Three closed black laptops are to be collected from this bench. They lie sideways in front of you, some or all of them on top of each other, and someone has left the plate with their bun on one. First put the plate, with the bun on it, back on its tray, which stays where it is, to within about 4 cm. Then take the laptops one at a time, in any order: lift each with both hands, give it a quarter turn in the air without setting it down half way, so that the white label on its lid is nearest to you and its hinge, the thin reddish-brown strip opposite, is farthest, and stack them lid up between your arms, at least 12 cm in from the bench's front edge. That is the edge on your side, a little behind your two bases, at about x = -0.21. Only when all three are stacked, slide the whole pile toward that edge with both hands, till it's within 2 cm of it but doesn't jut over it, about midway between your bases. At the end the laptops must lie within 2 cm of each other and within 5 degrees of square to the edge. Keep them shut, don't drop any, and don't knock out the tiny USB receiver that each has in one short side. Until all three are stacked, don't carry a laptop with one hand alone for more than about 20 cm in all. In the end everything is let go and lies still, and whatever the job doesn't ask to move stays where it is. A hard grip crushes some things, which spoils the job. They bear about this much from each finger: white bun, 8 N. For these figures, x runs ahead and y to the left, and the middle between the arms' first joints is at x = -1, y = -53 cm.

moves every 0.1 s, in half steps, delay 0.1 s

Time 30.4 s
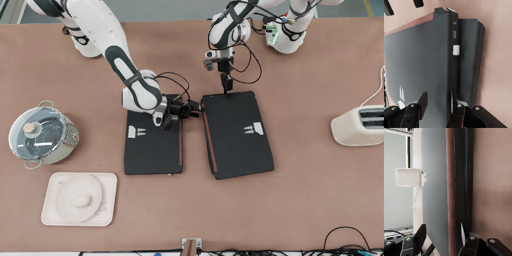C570 R510746353589545500455589493057e403625407 L541750376512569428489573568041e599604425

R509512495 L499520487
R509512495 L499524487
R510512494 L499524487
R509510492 L499526487
R508506491 L499526487
R506504492 L499526487
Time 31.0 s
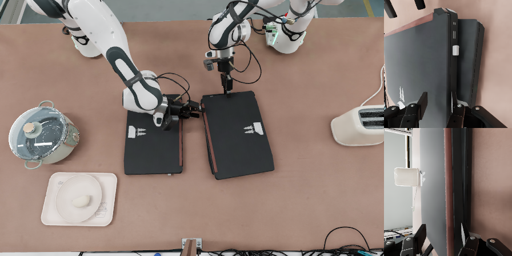C570 R510747353589545500455589493057e404626407 L541750376511569428489573568041e599605425

R505500493 L501526486
R504500496 L501526486
L501526486
L501526486
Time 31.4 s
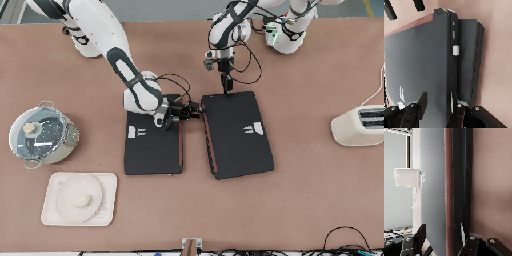C570 R511747352589545500455589492057e404627407 L541750376511569428489573568041e599605424

L502526487
L502524487
L501524489
L501522489
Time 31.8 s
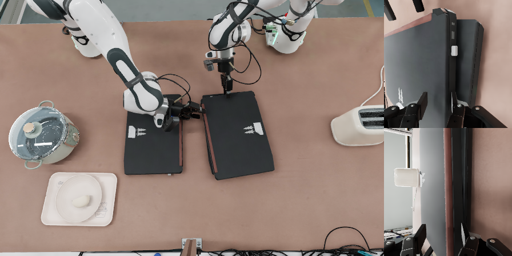C570 R511747352589545500455589493057e404627407 L541751376510569428489572568041e599605424

L502518490
R500500500 L500500500500500500500
L500500500
hold
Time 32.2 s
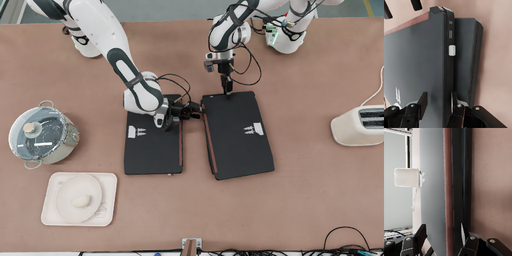C570 R511747352589545500455589493057e404627407 L541752376511570429489572569041e598606423

hold
L499500499
L498500494
L499500496500500500460
